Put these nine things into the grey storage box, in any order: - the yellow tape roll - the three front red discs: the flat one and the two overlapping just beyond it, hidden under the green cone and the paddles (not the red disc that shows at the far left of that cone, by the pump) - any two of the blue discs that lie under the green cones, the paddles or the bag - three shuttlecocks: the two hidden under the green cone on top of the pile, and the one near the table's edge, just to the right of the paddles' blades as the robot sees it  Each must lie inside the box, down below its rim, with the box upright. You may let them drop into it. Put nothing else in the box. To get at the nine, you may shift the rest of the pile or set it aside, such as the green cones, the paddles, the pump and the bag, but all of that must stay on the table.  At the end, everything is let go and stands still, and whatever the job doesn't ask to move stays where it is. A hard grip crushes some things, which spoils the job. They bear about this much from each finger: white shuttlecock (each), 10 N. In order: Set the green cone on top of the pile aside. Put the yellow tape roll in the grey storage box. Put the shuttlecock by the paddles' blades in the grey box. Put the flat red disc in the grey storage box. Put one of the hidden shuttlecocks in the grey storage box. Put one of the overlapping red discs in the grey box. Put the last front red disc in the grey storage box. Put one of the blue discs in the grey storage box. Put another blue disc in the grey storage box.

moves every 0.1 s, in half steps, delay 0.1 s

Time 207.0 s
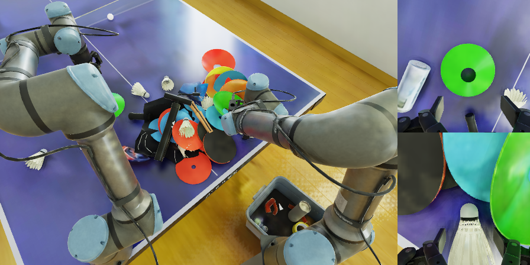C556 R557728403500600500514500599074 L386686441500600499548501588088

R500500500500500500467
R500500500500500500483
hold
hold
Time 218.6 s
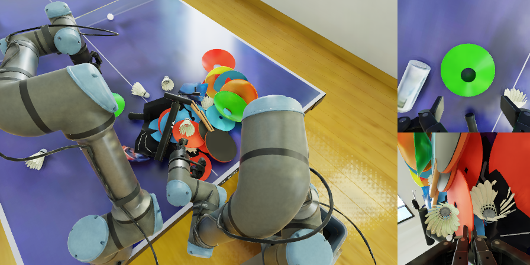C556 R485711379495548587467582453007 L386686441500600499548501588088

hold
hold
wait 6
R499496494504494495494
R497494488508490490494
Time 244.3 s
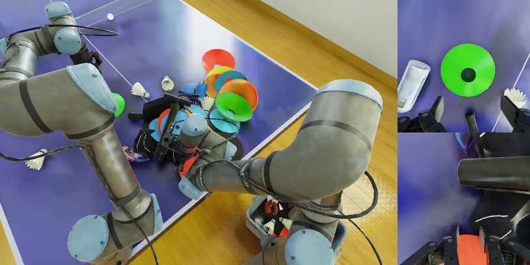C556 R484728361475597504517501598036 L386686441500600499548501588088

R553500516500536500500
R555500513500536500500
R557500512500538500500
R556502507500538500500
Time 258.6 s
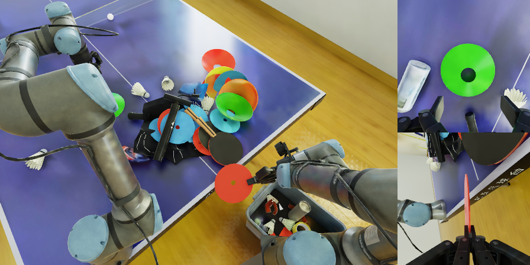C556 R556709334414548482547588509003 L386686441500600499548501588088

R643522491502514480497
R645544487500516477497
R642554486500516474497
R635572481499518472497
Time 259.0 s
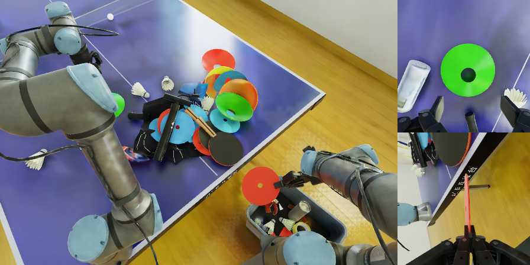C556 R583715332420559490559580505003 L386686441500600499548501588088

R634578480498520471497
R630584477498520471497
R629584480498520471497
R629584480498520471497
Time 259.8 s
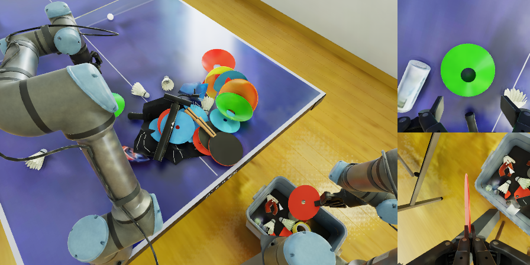C556 R631746324449586505584551485003 L386686441500600499548501588088

R628584479498520471497
R618578480497518473497
R608572480498516475498
R576550485498512482497
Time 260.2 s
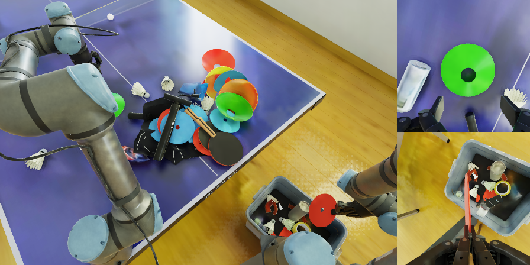C556 R655761320467594509590534473003 L386686441500600499548501588088

R550534490500508488497
R521514496500504496533
R509506499499502498533
R500500500500500500532
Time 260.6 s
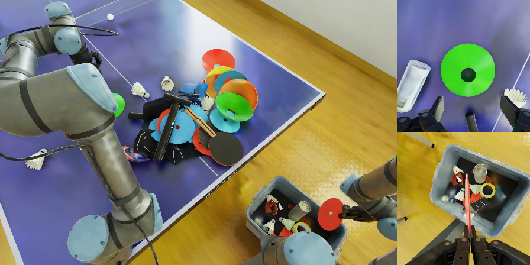C556 R660764319471595510591531471017 L386686441500600499548501588088

R498500501500500500519
R498500501500500500507
hold
hold
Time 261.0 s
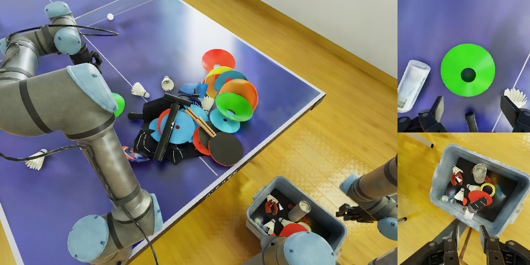C556 R660764320471595509591531471036 L386686441500600499548501588088

hold
hold
hold
hold
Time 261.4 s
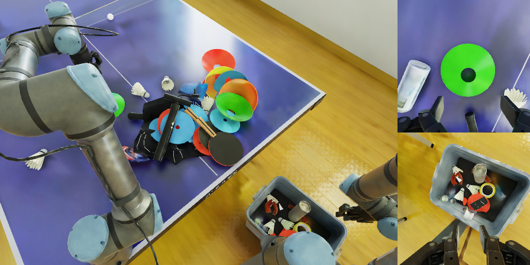C556 R659764320471595509591531471036 L386686441500600499548501588088

hold
hold
hold
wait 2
R490490506501504502488
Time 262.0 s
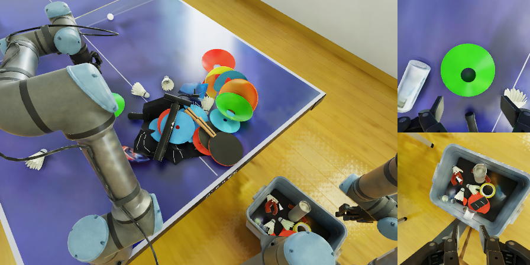C556 R659764320471595510590531470035 L386686441500600499548501588088

R478480514501506502488
R447450533502516503490
R423430546502522503500
R401408560504530502500
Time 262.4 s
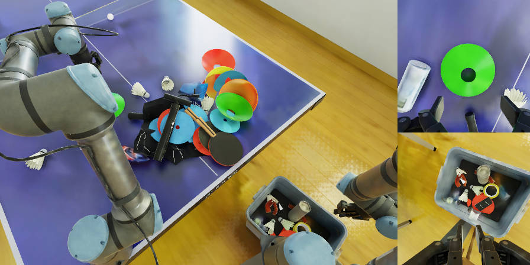C556 R651757325470595513587533463024 L386686441500600499548501588088

R396404563504532502500
R392400568505534504500
R392400568503534505500
R392400568503534505500
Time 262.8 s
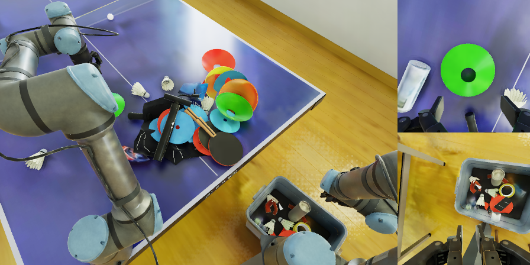C556 R629736338472593522575536445024 L386686441500600499548501588088

R391398566505534504500
R391400566505534504500
R391398566505534504500
R389402565503534505500
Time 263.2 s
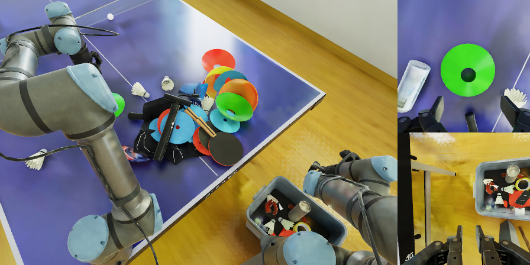C556 R611720349475592530563539432024 L386686441500600499548501588088

R387402564503534505500
R380412561505536504500
R375418560509536504500
R362436551515536505500
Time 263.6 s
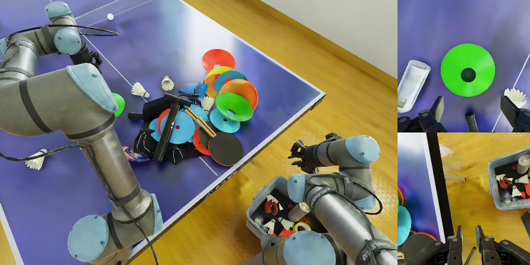C556 R586702362481590540542544421024 L386686441500600499548501588088

R353448545518536505500
R345468536520538506500
R344478530522538505500
R342500519524536504500
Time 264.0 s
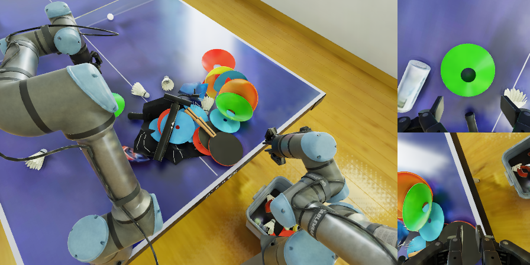C556 R562696368488584553524554420024 L386686441500600499548501588088

R340508513525534503500
R339522507527534502500
R341522506528534504500
R341524506530532502500
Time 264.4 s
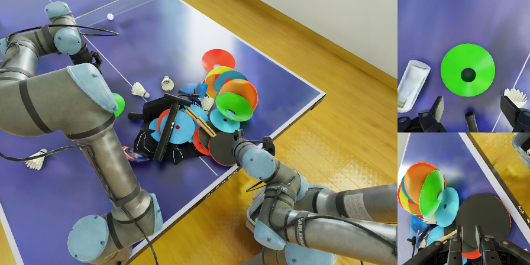C556 R532699370500573568505568427024 L386686441500600499548501588088

R341522506530532502500
R361534507529528501500
R380546509527526502500
R431574510525516498500
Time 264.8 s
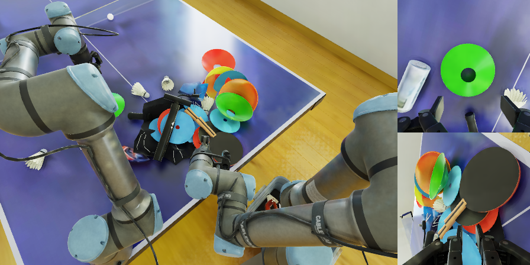C556 R507705371513560579492580441024 L386686441500600499548501588088

R461590510525508498500
R494582509519502497500
R497562507512500497500
R500530504
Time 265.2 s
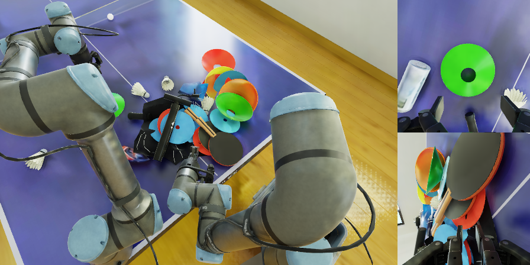C556 R502718373516549586490587452024 L386686441500600499548501588088

R501514502
hold
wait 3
R503510505
R506520510
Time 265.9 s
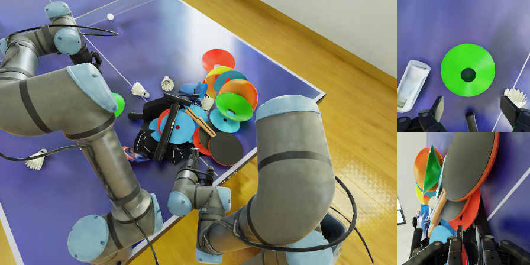C556 R502720373516549586491587452024 L386686441500600499548501588088

R510522520
R511516526
R509510530
R507506531
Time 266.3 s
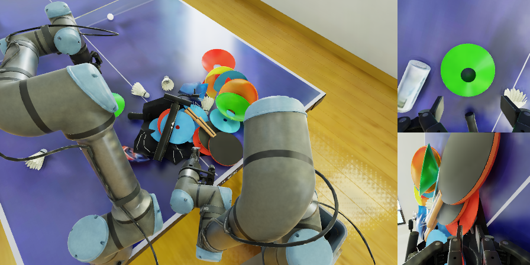C556 R503724377516549586491587452024 L386686441500600499548501588088

R504502528
R504500526
R501500513500500500476
R501500506500500500476
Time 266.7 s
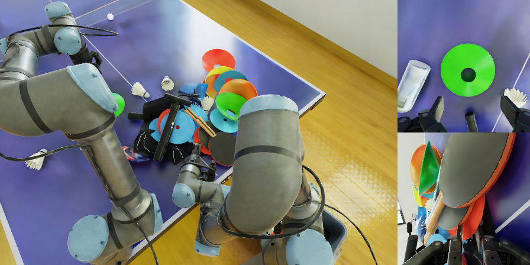C556 R504724381516549586491587452022 L386686441500600499548501588088

R500500500500500500478
R500502500500500500488
R500502500500500500490
R500502500500500500490
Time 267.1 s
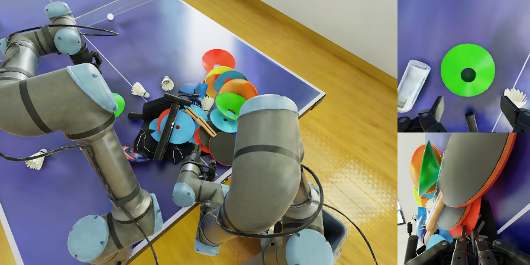C556 R504724381516548586491588452010 L386686441500600499548501588088

R500500500500500500490
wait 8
R495492489498496501491
R490484480496492500491
R480472465494484501491
R476468458494480501491
R475466449494478501492
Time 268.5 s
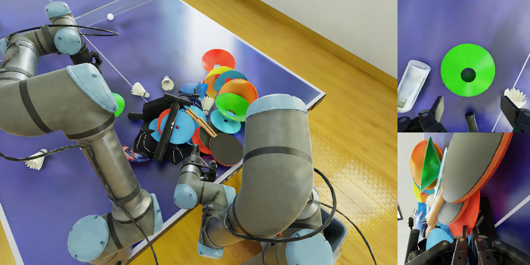C556 R502720376509551585495586449008 L386686441500600499548501588088

R476466447491478501493
R475468438491474501493
R474470432490470499495
R473466430490470499500
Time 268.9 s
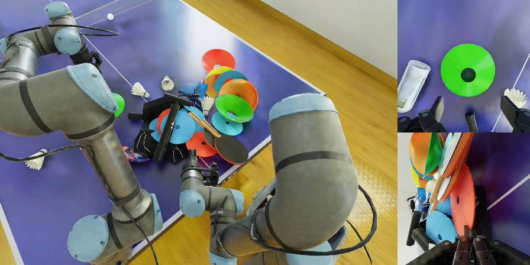C556 R497714365495556583504583444003 L386686441500600499548501588088

R474462432490472499500
R474448432488474500500
R473438430487474499500
R478444446490480499500
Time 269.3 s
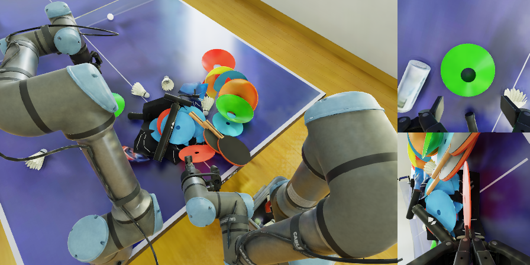C556 R492706352482562576515578440001 L386686441500600499548501588088

R480458461494484499500
R489480483497492499499
R495490492
hold
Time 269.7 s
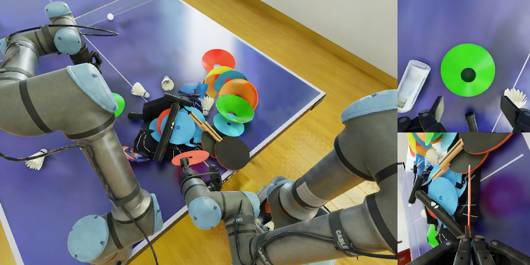C556 R490701347477564573520577439001 L386686441500600499548501588088

hold
hold
R506484494496502500499
R511470488492502498499
R530432469480500494499
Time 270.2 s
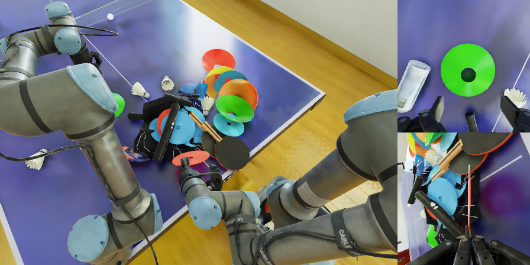C556 R491699346478566572520575437001 L386686441500600499548501588088

R546408457471500492499
R584396464467500492499
R611408482467500492499
R640442516477500493499
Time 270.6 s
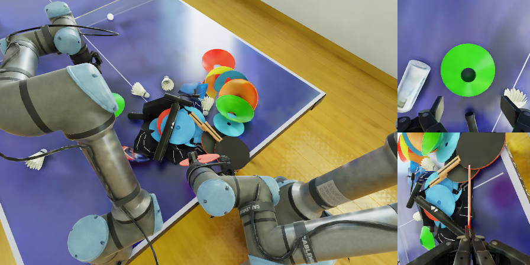C556 R505682340482580558524561424001 L386686441500600499548501588088

R648470537483500496499
R654498557491500496499
R653504560492500498499
R653508562493500497499
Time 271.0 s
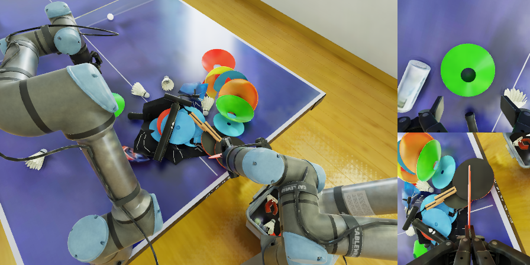C556 R532679349484585550526553419001 L386686441500600499548501588088

R654508561494500499499
R657516555493500497499
R656524546493502497499
R654544526492502498499
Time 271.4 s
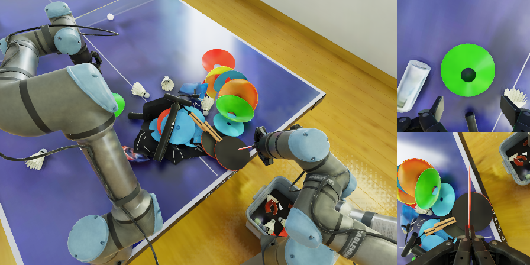C556 R561682359485587547526549417001 L386686441500600499548501588088

R652558513492500498499
R643578488492500498499
R637590473493500497499
R617604450493500497499
